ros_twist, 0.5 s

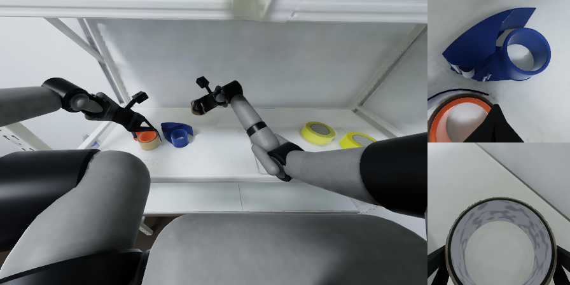R 683 117 94, 53 62 -58, 76 -65 0, 84. L 493 304 97, 35 -55 -76, -70 -69 18, 0. Base. Camera 65 55 445, 71 -1 -70, 0 -100 1

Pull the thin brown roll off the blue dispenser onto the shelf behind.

right_twist: {linear: {x: 0.016, y: -0.009, z: -0.069}, angular: {x: 0.00, y: -0.01, z: 0.03}}
right_gripper: {position: 0.073}
left_twist: {linear: {x: 0.003, y: -0.004, z: 0.008}, angular: {x: 0.00, y: -0.01, z: -0.01}}
left_gripper: {position: 0.000}
cmd_vel: {linear: {x: 0.000, y: 0.000}, angular: {z: 0.000}}
